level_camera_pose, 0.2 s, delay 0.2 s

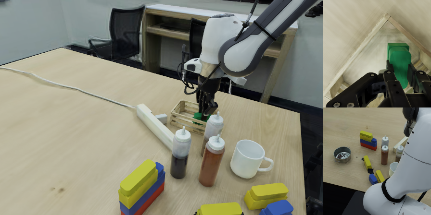R 175 437 605, 0 100 -1, 22 -1 -98, 23. Camera 494, 3 56 83, 100 -5 0
R544609401500600499522499402023

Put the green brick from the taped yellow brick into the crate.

R543613402500600500522500402000
